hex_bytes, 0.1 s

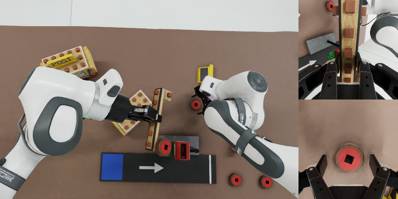R 234 860 109, -26 96 -8, -28 0 96, 78. L 30 589 31, 77 61 -19, 62 -79 1, 32. Camera 878, 2 99 15, 100 -2 0

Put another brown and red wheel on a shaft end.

8008008008008008001BC800800800800800800FED
